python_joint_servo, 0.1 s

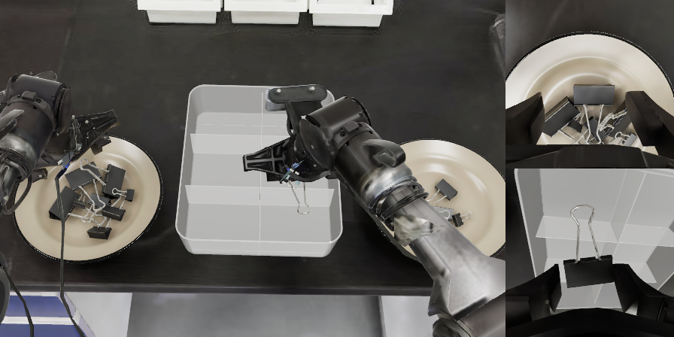R joints 31 127 -115 -3 62 24, 465 -40 125, 37 14 -92, -16 98 9, 50. L joints -5 121 -102 9 60 -41, 488 299 102, 29 12 -95, 53 -85 5, 69. Camera 3 18 853, 53 1 -84, 2 -100 1
right.servo_j([0.536, 2.212, -2.013, -0.044, 1.082, 0.411])
right.gripper.move(0.050)
left.servo_j([-0.087, 2.112, -1.775, 0.162, 1.046, -0.709])
left.gripper.move(0.069)

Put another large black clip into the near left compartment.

right.servo_j([0.701, 2.308, -2.220, -0.177, 1.131, 0.707])
right.gripper.move(0.037)
left.servo_j([-0.090, 2.144, -1.765, 0.156, 1.012, -0.715])
